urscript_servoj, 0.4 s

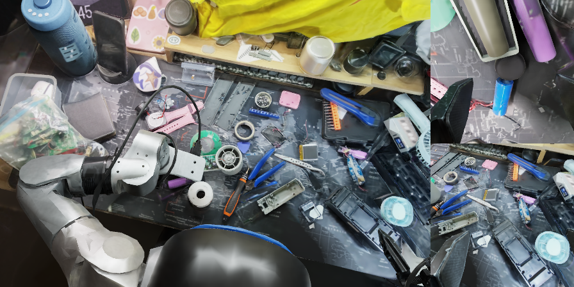R joints 29 -37 -70 -47 35 67 69, 160 -276 203, 74 35 -57, 39 -92 -6, 82. L joints -44 65 -64 -41 15 72 -72, 191 165 40, 0 0 -100, -100 0 0, 69. Camera 86 26 737, 26 6 -96, 23 -97 0
servoj([0.5022, -0.6490, -1.2273, -0.8126, 0.6114, 1.1741, 1.1958]) # right
rq_move(0) # right
servoj([-0.7759, 1.1391, -1.1178, -0.7206, 0.2675, 1.2637, -1.2546]) # left
rq_move(41) # left

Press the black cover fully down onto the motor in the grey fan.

servoj([-0.7561, 1.1121, -1.1300, -0.6695, 0.2778, 1.2481, -1.2229]) # left
rq_move(125) # left
